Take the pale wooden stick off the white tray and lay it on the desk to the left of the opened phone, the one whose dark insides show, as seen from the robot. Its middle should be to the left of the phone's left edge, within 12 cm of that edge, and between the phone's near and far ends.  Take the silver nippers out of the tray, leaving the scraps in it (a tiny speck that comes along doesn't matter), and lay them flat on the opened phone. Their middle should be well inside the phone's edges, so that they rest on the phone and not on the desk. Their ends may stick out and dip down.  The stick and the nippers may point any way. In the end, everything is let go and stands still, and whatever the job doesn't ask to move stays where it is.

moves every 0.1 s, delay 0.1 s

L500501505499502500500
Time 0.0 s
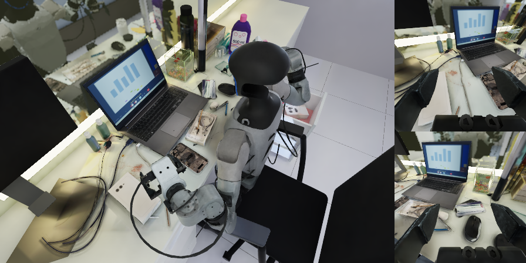C553 R540635440406529515517506598083e600645403 L470634322444526578581497559083e517655289

L501503511499504499500
L503505523497509499489
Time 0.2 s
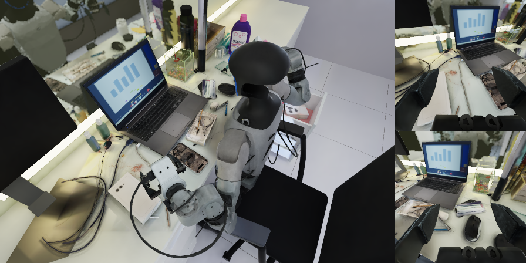C553 R540635440406529515517506598083e600645403 L470635324445527579582496558083e517655289

L504507533496513499489
L507511545494517498481e485497502
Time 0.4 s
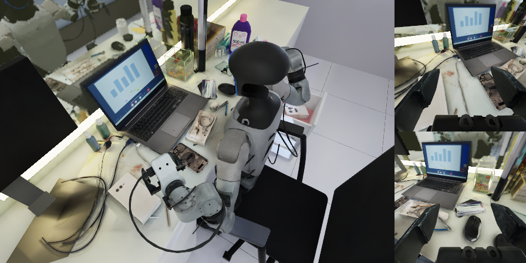C553 R540635440406529515517506598083e600645403 L470635327449528581584496554076e515655289

L509515553493520497487e480496504
L514518560492523497481
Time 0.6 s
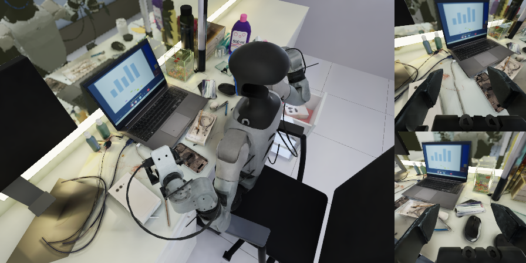C553 R540635440406529515517506598083e600645403 L471637334457532585589497546065e512655290

L516520562491524498487
L519524559489523497482
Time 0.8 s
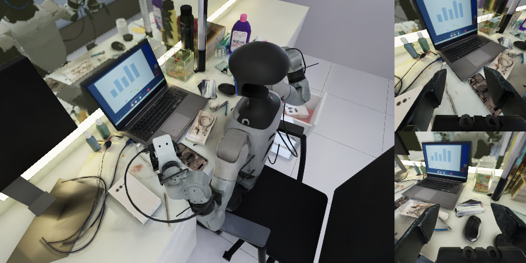C553 R540635440406529515517506598083e600645403 L473640345469535588594498534053e507654292

L520527557488522497488
L521528551488519497485e470493519
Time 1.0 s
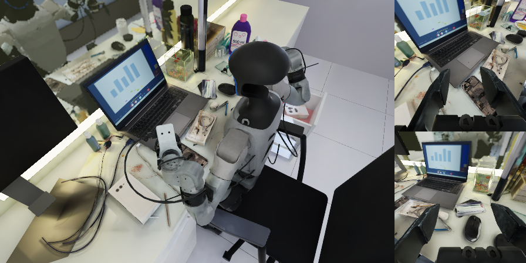C553 R540635440406529515517506598083e600645403 L476643355482541590598499521042e500654296

L523528548488518498491e472492520
L526526544489517498479
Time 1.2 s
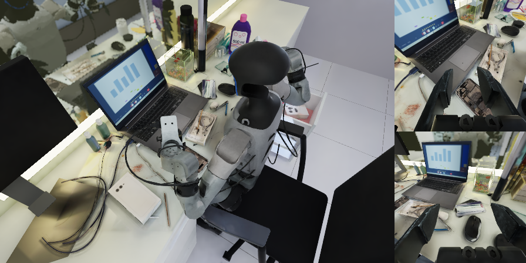C553 R540635440406529515517506598083e600645403 L479648363491548587599500510033e494653300

L526524542490516500483
L528528538488514500490
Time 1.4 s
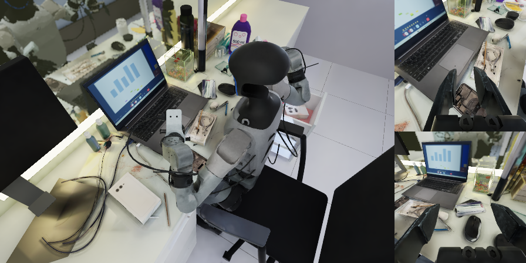C553 R540635440406529515517506598083e600645403 L484653373502553585600500498016e489653306

L529530535487513501500
L532531532487512501500
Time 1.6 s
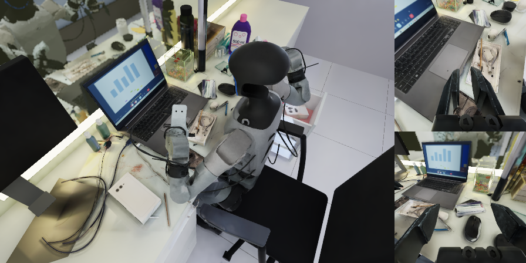C553 R540635440406529515517506598083e600645403 L489658379508559580600500490015e485653313

L533530529487511501500
L531526523489509501500
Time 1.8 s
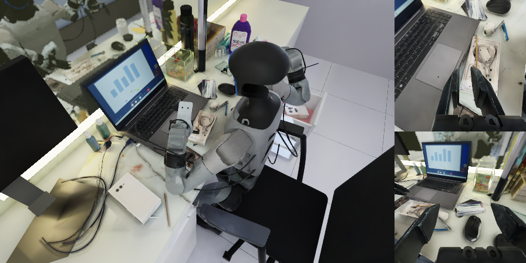C553 R540635440406529515517506598083e600645403 L493662384511564576599500486015e483653317

L528522518490508501500
L520514513494505502500e492490514
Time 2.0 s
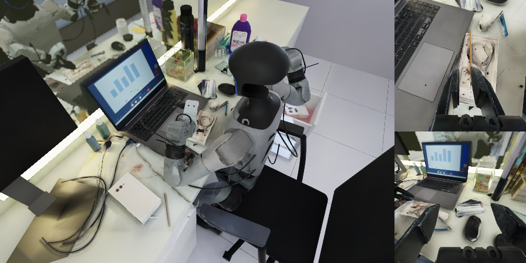C553 R540635440406529515517506598083e600645403 L498667387515569571598498481015e482653323

L514508510496504502500e491487507
L507502506
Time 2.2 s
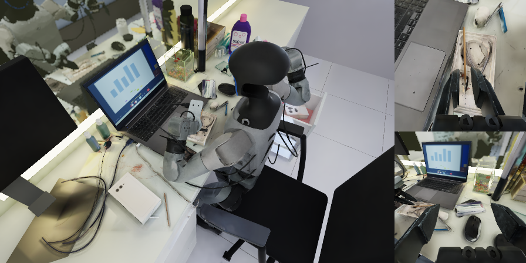C553 R540635440406529515517506598083e600645403 L501670389516573567598499478015e481652325

L505498506
L500494504
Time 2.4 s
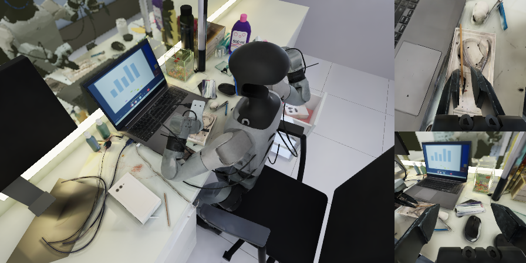C553 R540635440406529515517506598083e600645403 L503672389517574565597498477015e480650326

L499493504503500501500
L499493504503500501500
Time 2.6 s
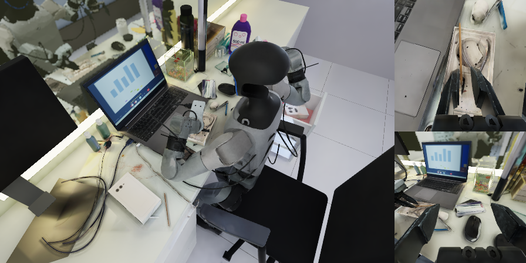C553 R540635440406529515517506598083e600645403 L503672389517574565597497477015e480650326

L499493505503500502500
L499494504503500502500
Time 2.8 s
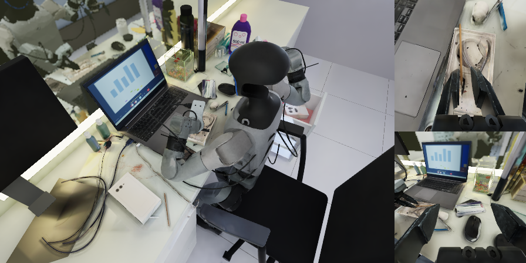C553 R540635440406529515517506598083e600645403 L503672390517574565597498477015e480650326

L500495503
L501497501
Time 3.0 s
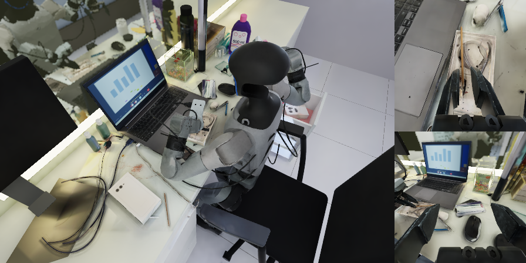C553 R540635440406529515517506598083e600645403 L503671390516573566597499477015e480650326

hold
hold
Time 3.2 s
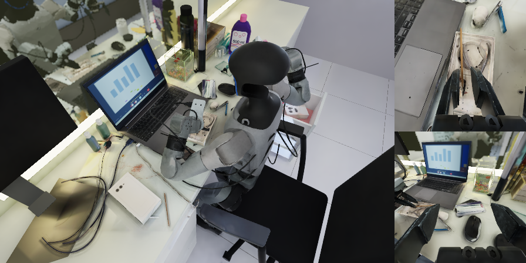C553 R540635440406529515517506598083e600645403 L503670390516573567597499477015e480650326

hold
hold
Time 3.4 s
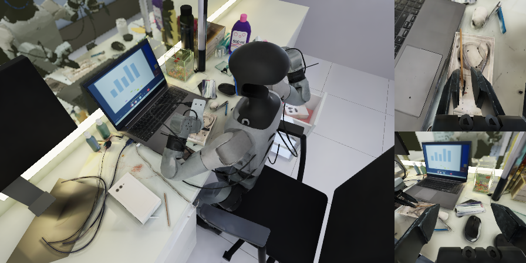C553 R540635440406529515517506598083e600645403 L503670390516573567597499477015e480650326

L498504501
L497508501
L495512501
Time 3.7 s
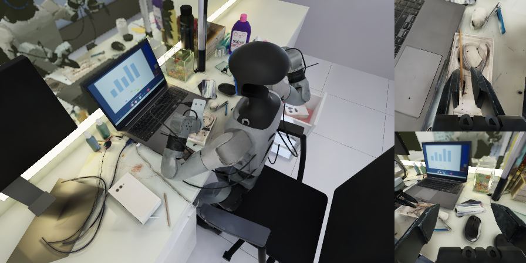C553 R540635440406529515517506598083e600645403 L503671390517572567597499477015e480651326

L495512500e499496490
L497510500e497492490
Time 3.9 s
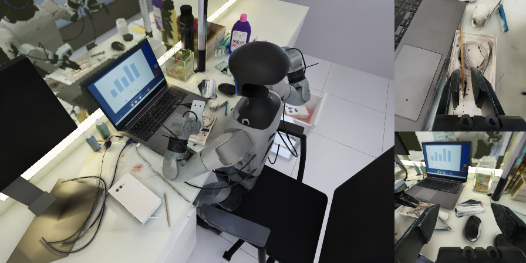C553 R540635440406529515517506598083e600645403 L502672391517572567597499477015e481651325

L500510500
L503508501
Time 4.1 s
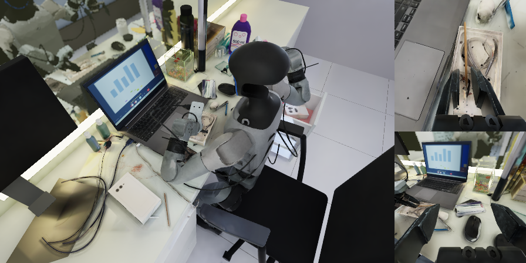C553 R540635440406529515517506598083e600645403 L502674391516572567597499478015e481650323

L499508500
L499506499
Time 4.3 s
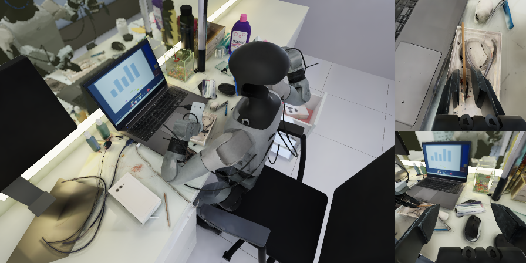C553 R540635440406529515517506598083e600645403 L502675391516572567597499477015e481650323

L498504499e498495497
L499503498e498495497
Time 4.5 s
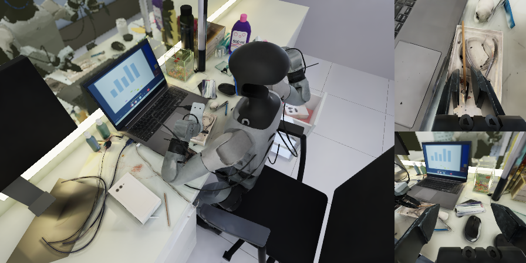C553 R540635440406529515517506598083e600645403 L502676391516572567597499477015e481650322

L500503498
L501503499
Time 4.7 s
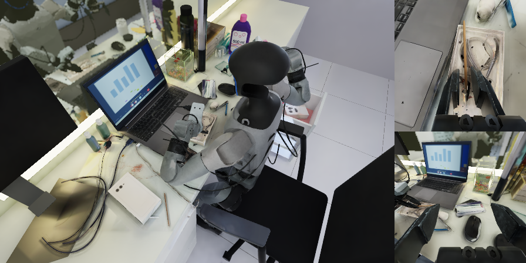C553 R540635440406529515517506598083e600645403 L502676391516572568597500478015e480649322

L500503498
L500503498
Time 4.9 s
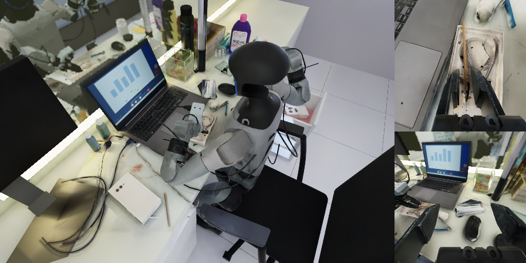C553 R540635440406529515517506598083e600645403 L502676391516572568597500478015e480649322

L500502498
L500502498
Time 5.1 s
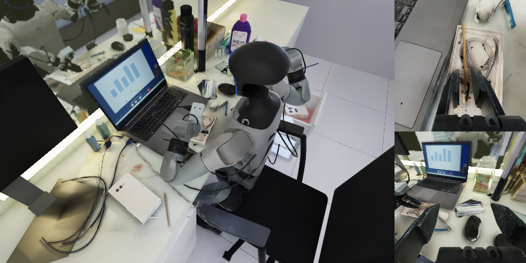C553 R540635440406529515517506598083e600645403 L502676391516572568597500478015e480649322

L500502498
L500502498
L500502498
L499502499
L499502499
L500502499
L500499499499500500486
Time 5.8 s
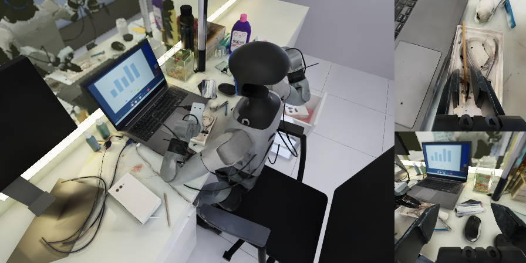C553 R540635440406529515517506598083e600645403 L502676391516572568597500478015e480649322

L500497499499500500486
L499497500
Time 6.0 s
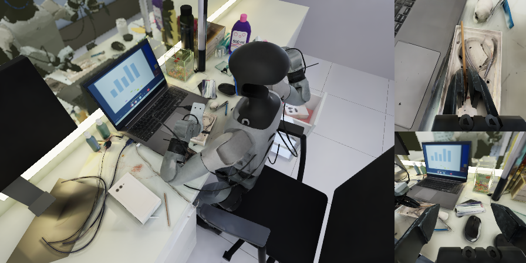C553 R540635440406529515517506598083e600645403 L502676391516572567597499477004e480649322

L499497500
L499498501
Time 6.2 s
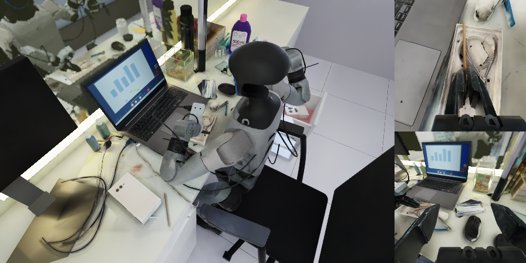C553 R540635440406529515517506598083e600645403 L502676390516573567597500477003e480649322

L499498501
L499497502
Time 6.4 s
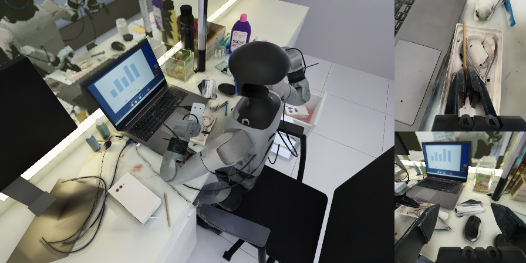C553 R540635440406529515517506598083e600645403 L502676390516573567597500477003e480649322

L499498502
L499498502
L500498502
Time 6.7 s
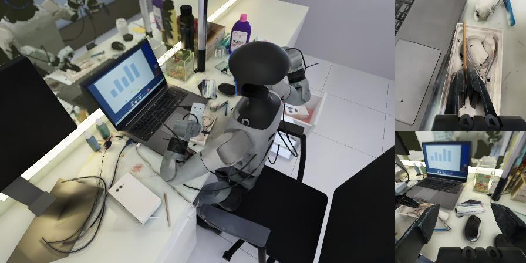C553 R540635440406529515517506598083e600645403 L502675390516573566597500477003e480649322

L499498502
L500498502
L500498502
L500498501
L500498501
L500498501
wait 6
L500494500
L500487500
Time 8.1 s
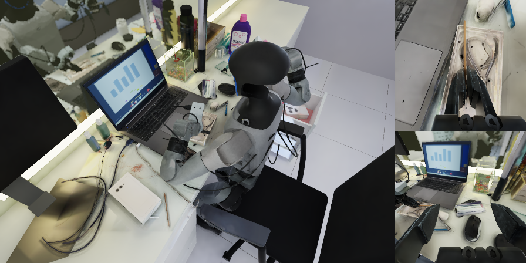C553 R540635440406529515517506598083e600645403 L502675391516573567597500478003e480649322

L495482490501497498498
L489481480500494496498
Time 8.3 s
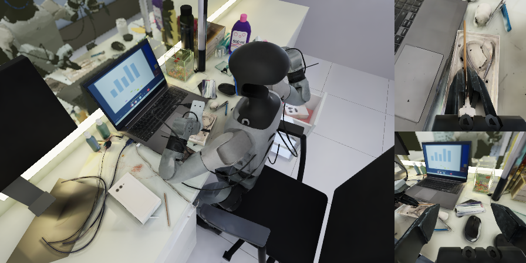C553 R540635440406529515517506598083e600645403 L502672391516572568597500478003e479647322

L481487465500487494498
L479492456501483491499
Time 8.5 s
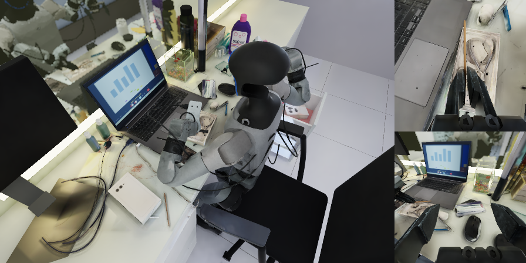C553 R540635440406529515517506598083e600645403 L498669386513572568599498483003e479645317

L480496454501481492498e529480436
L482493461502482495498e532474445
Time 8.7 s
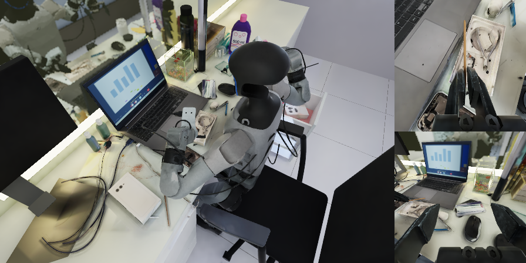C553 R540635440406529515517506598083e600645403 L495670377509573567600492495003e483642306

L484491470502484497499
L487493475503486497499
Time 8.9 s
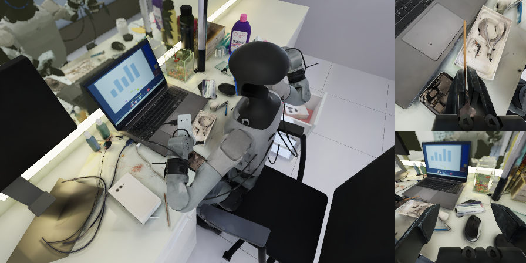C553 R540635440406529515517506598083e600645403 L492670369505574567599488507003e489637296

L487493476502486499499
L487494475501485500499
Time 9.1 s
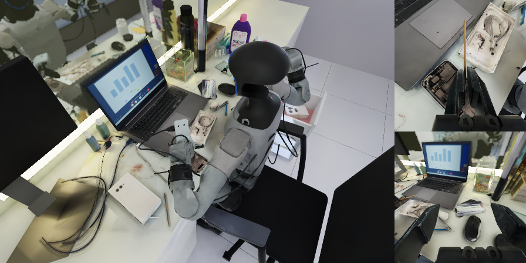C553 R540635440406529515517506598083e600645403 L491670365502573568597483515003e494635291

L485494470500483500498
L488497464499481498498
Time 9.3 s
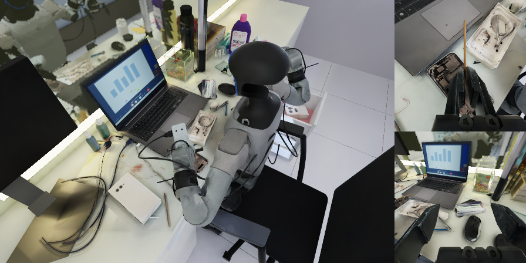C553 R540635440406529515517506598083e600645403 L489669360496573568595483524003e500635287

L490499458498478497498
L492501456496477496499
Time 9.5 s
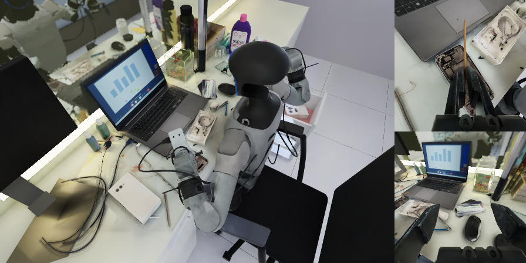C553 R540635440406529515517506598083e600645403 L487669354489573567591480536003e507637284

L495502455496477495498e543496488
L497503455496477494498e543490490
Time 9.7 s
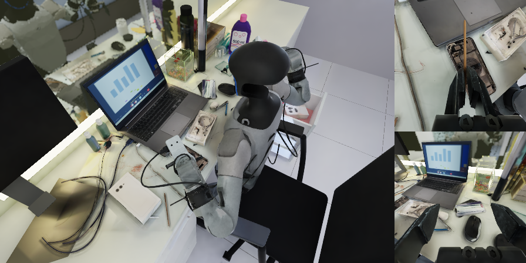C553 R540635440406529515517506598083e600645403 L486669347482575564585479548003e514639282

L497505458497477494498
L496506461498478496498
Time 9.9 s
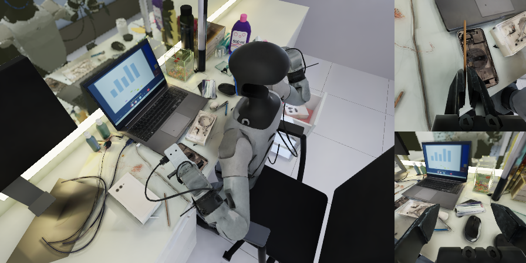C553 R540635440406529515517506598083e600645403 L485669338475576559575476562003e523638280

L499516471498485496498
L501525478497490496498e521506503
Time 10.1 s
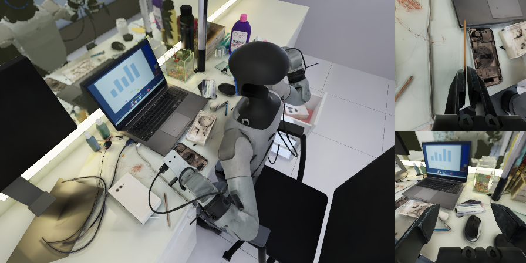C553 R540635440406529515517506598083e600645403 L485670335471576558569475568003e527639281

L503526487497495496498e512502502
L504522492497497496498
